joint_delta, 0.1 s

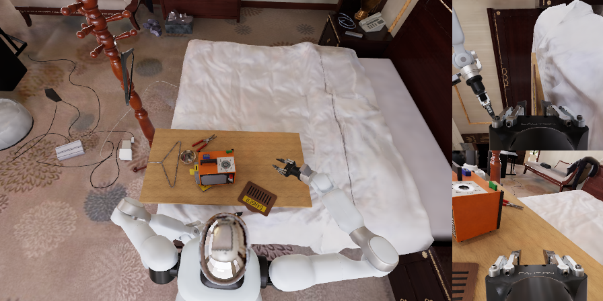R joints 28 12 -71 98 61 -6 -28, 577 -245 277, 60 63 -50, 79 -57 23, 41. L joints 4 -44 97 -110 36 26 -44, 316 -74 127, 48 -88 -1, 1 2 -100, 28. Camera -92 1 1411, 54 3 -84, 8 -100 2

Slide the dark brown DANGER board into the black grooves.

R473472500526610522570499 L523461475531477504500500
